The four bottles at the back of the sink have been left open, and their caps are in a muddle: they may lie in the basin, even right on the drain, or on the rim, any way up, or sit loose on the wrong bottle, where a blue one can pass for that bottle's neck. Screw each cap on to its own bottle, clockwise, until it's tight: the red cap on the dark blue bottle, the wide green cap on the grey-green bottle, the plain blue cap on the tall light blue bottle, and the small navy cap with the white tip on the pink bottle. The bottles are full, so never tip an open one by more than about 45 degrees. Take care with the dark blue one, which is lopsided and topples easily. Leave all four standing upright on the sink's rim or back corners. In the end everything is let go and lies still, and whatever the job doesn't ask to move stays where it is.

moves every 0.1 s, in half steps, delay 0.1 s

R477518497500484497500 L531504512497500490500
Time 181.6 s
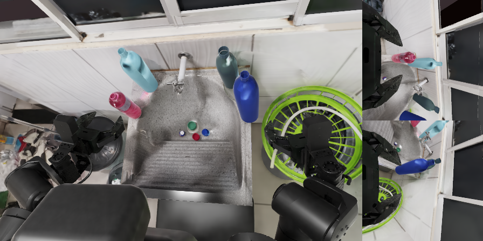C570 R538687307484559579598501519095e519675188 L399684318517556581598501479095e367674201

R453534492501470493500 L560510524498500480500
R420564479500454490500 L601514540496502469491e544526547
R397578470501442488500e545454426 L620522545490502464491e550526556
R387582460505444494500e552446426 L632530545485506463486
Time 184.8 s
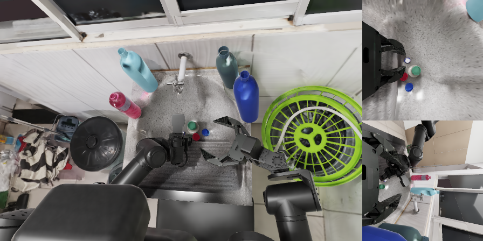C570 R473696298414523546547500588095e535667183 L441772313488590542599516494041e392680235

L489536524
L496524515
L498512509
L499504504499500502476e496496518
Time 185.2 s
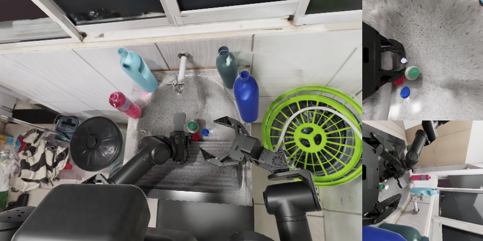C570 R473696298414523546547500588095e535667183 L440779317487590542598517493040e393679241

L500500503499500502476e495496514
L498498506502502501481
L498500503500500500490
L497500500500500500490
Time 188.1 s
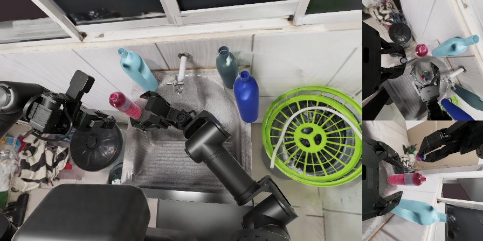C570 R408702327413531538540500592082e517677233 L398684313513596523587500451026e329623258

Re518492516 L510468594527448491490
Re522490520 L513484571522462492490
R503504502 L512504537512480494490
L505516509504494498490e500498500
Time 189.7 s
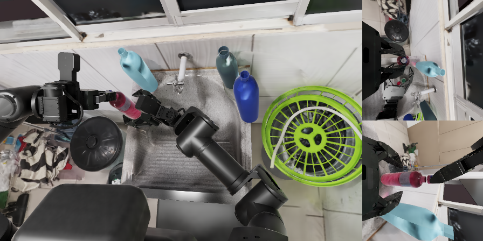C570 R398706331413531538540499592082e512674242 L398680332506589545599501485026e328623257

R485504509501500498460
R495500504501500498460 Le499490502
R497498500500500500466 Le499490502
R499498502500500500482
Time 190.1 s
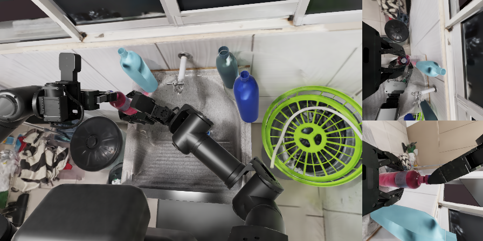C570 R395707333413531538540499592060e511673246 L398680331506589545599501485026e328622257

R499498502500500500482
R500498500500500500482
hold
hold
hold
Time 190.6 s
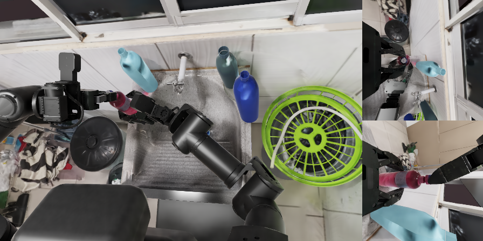C570 R395707333413531538540499592060e511673246 L398680331506589545599501485026e328622257

hold
L499504502498498499504
L499508502
L499514502497500500490
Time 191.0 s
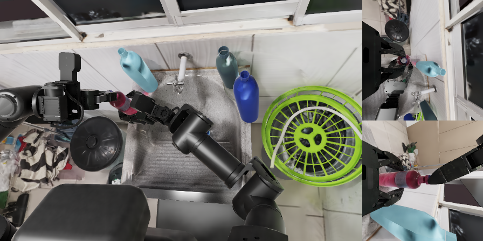C570 R395707333413531538540499592060e511673246 L398680331507589544599500485026e328622257

L500520500
L500524497
L498524493
L499518492500516500490
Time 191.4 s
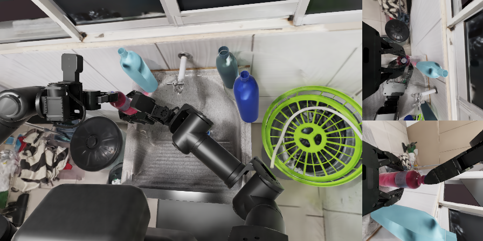C570 R395707333413531538540499592060e511673246 L398683332506590544599500485027e328622257

L499514492500534500490
L498512493497550500490
L498510493496562502490
L496510495496564502504
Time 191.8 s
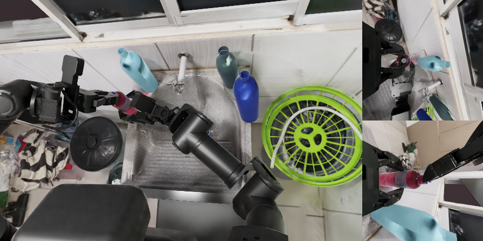C570 R395707333413531538540499592060e511673246 L398684332522589540588500452027e327621256

L496510495498564503490
L496510495498564503493
L496508495498570503493
L496508495498576503493e491474493
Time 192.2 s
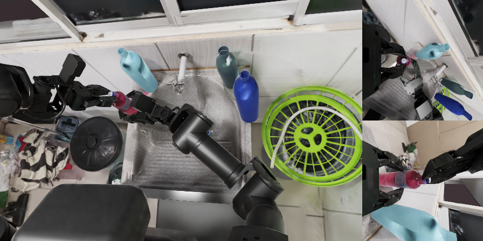C570 R395707333413531539540499591060e511673246 L399685332534589530566500425027e328620258

L495506494499586504490e492476494
R495500496 L493504492501594506490e497484498
R494500495 L490504490499598507490
R495500494 L490502490499594507490
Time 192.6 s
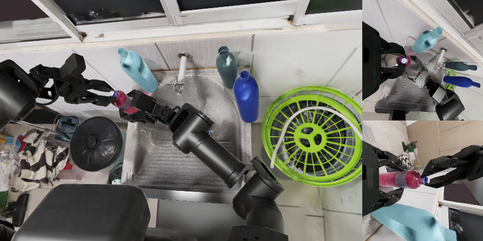C570 R396707334413531539541499591060e511673246 L399685332544589512526500404026e327617257

R495500494 L492504494499582504504
L498502503500558500500
R502500504 L501502506500542500490
R502500504 L501502506502520501490
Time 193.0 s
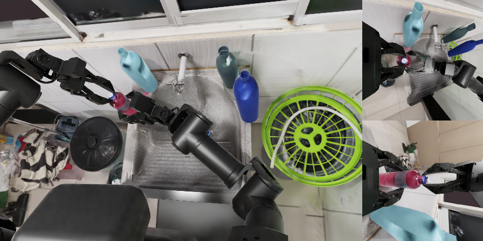C570 R395707332413531538540499592060e511673246 L398686330542590488474500404026e330618262

R502500504 L501500506500504500504
hold
L500500503500500500490
hold
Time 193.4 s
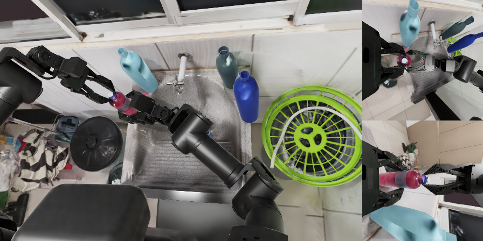C570 R395707333413531538540499592060e511673246 L398686331542590486468500405026e332618264

L500500503502500501504
L504504501502500501521
L508506499500500500520
L509508495500500500517
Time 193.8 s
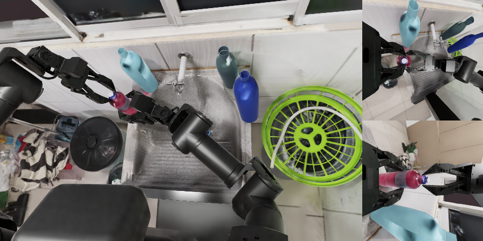C570 R395707333413531538540499592060e511673246 L399686331541590487468501405034e332618264

L509510492500500500507
L505508494497472500500
L501506498497444500500
L498500499500418500500
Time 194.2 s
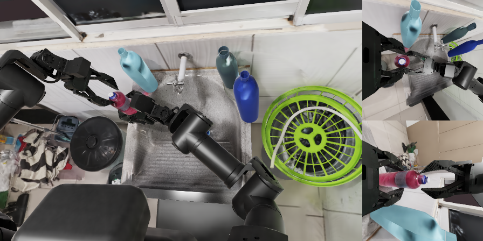C570 R395707333413531538540499592060e511673246 L400687331543590493483500401045e331618263

L502498501500406500500
L496500492499440502500
L496498492499444502500
L494500501500418500500
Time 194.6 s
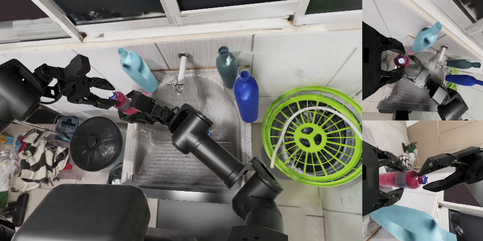C570 R395707333413531538540499592060e511673246 L400687332541590516536500407045e328618259

L497498498499410502500e523564513
L491500495499402502500e515552504
L487500490496398502500e508542493
L481498485493388502500e501536486
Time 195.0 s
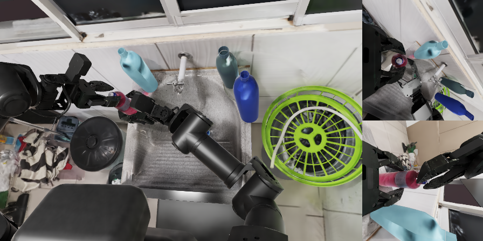C570 R395707333413531538540499592060e511673246 L402687335533588534570501428045e330623259

L474498482490408503478e501528486
L466504476486432505478e500522490
L467510477487456507483
L489512484493486502493
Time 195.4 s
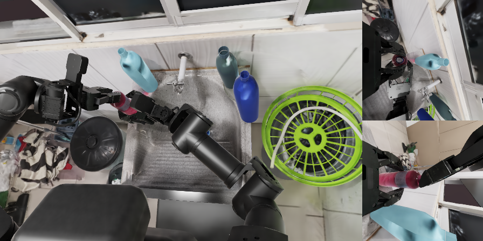C570 R395707333413531538540499592060e511673246 L399686334517589543592501462029e330626258

L499510492497516500500
L500512490497534500500
L500510490497552500500
L500510490497564500500
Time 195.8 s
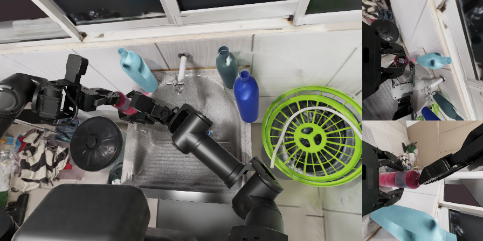C570 R395707333413531538540499592060e511673246 L399687333522589539586501449027e330626258

L499508489496568502500
L499508489498572503507
L497506485496582505500e482448491
L494504482498592506500e482450491
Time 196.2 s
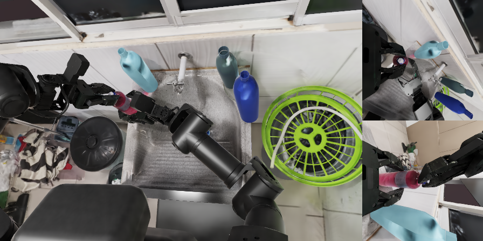C570 R395707333413531538540499592060e511673246 L401687334536588529563500422027e330624259

L487502477498602509500e486460495
L483502476500606510500e496474502
L476506476499606512500e506490512
L472512478497596513500
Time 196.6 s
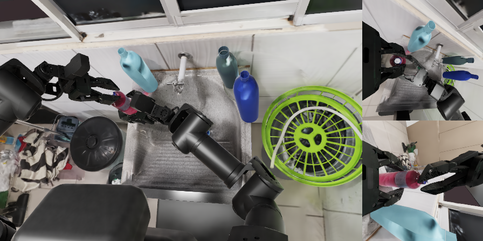C570 R395707333413531539540499592060e511673246 L403686332547588508514501401026e329620259

L477514490498566509500
L484510501498542503500
L488508503499520502521
L488508506500502503521
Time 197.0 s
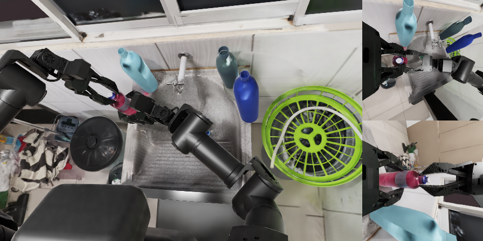C570 R394707333413531538540499592060e510673246 L401687330542589486468501405027e332620264

L492504501500498503516
L496502499499500502507
hold
hold
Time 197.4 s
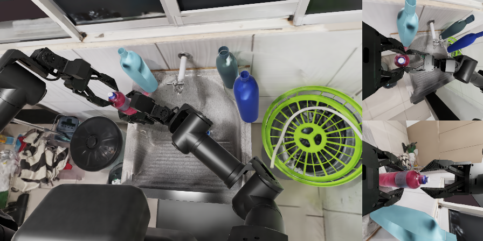C570 R395707333413531538540499592060e511672246 L400687330541590486468500405045e332621264

hold
hold
Re518488522
Re535474543
Re539464553
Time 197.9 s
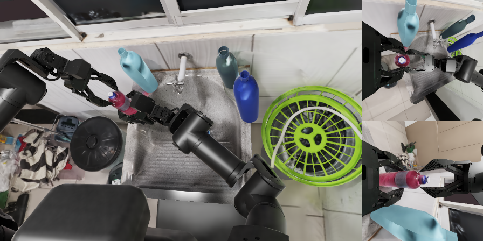C570 R395707333413530539541501591060e512671249 L400687330541590486468500405045e332621264

Re537458557
R505502504e536452561
R511504506e535444565
R512506507e530436569
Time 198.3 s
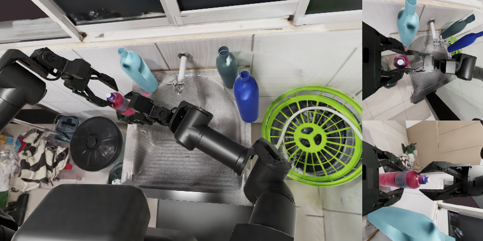C570 R393706332412530537539499592060e518665258 L400687330541590486468500405045e332621264

R513506510e523432568
R514506511e516428568
R517506514e508424567
R519506515e503426561
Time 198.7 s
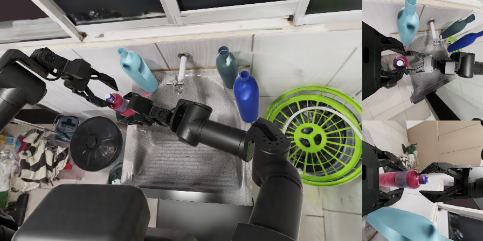C570 R393706331412530537538499592060e520656267 L400687330541590486468500405047e332621264

R519506515
R518508516
R516506515497506500490
R515506514
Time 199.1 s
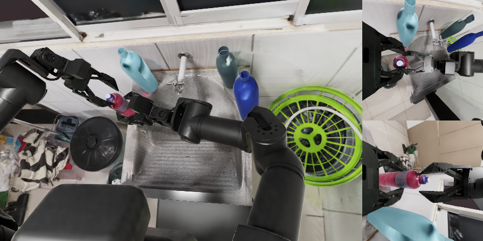C570 R393706331412530537538499592060e520650272 L400687330541590486468500405047e332621264

R513506513
R509508505
R507510501
R504508501
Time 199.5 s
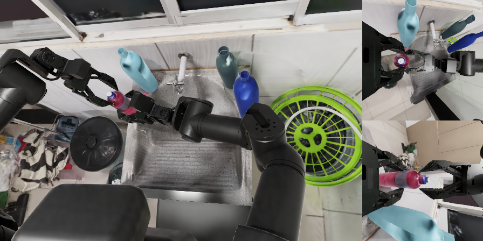C570 R394706333413530538540499592060e521648274 L400687330541590486468500405047e332621264

R503504502
hold
hold
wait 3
R500502500500500500509
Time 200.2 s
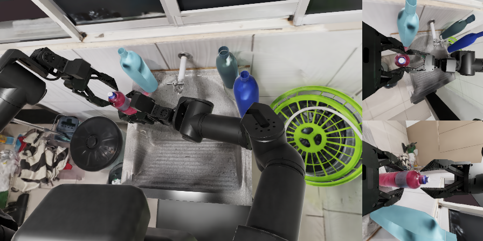C570 R395707333413531538540500592060e521648274 L400687330541590486468500405047e332621264

R500504500
R500504500500500500514
R497502498
R500506497498498499518
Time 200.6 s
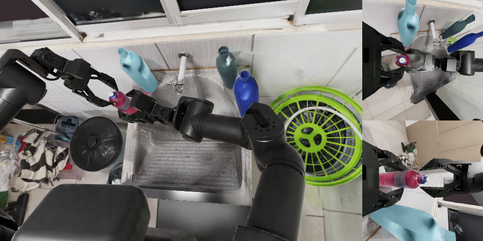C570 R395706333413530539540500592066e520648274 L400687330541590486468500405047e332621264

R502510497500500497512
R504512498500500497507
R502510494
R502508497
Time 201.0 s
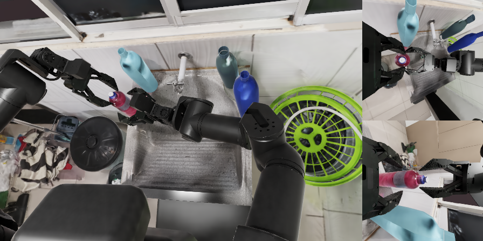C570 R394706333413530538540499592081e520648274 L400687330541590486468500405047e332621264

R501506498
R501504498
R517494491 L499490502
R536486483 L496480502
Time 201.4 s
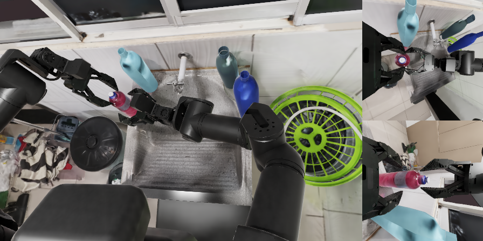C570 R395707333413531538540500592081e522648273 L400687330541590486468500405047e332620264

R562492479496508499500 L494458505
R578502475490514497500 L494440508
R582554473471534492500 L525456497504500498523
R582598480456554488500 L556480483501502498523
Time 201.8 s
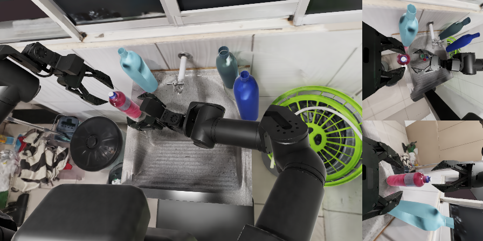C570 R410709329420537547552507585081e532647270 L400679330541590486469499405051e332619264

R575618465451560482467 L581502461500504500540
R577616463451562475467 L592512453503502500533
R579606460455562467476 L571514454503502500523
R579598457457558461492 L545510464500500500511
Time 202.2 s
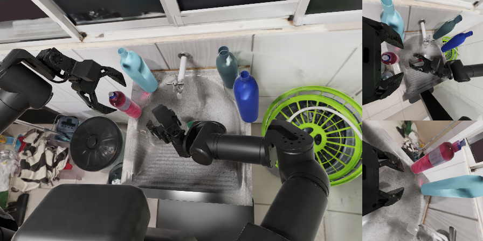C570 R426732324451565558584517552055e533653265 L414681323541590486468500405087e333619266

R576596455455552467500 L519504485
R578598459454552472500 L509500495
R581600461456548476494
R575598462458544480494
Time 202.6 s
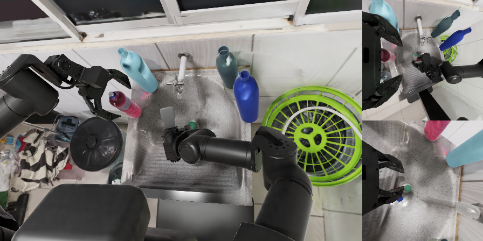C570 R446755314494591540600503507050e524659262 L418682319541590486469500405095e334620266

R562578472467536484495
R542556482476526492500
R517526491490512497500
R504506498
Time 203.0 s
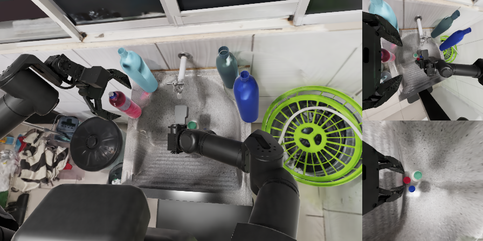C570 R456767309508597523599495489046e518662261 L418682319541590486469500405095e334620266

R496498502
R496498502
hold
hold
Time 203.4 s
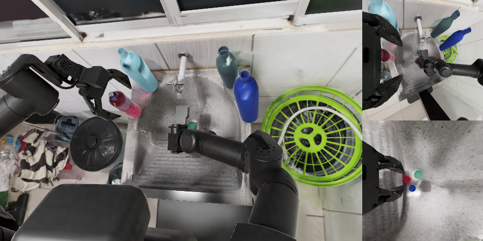C570 R456768309508597523599495489046e517662261 L418682319541590486469500405095e334620267

hold
R501514506
R503528510
R504546511498502499500
R504558511
R502544507498502499500
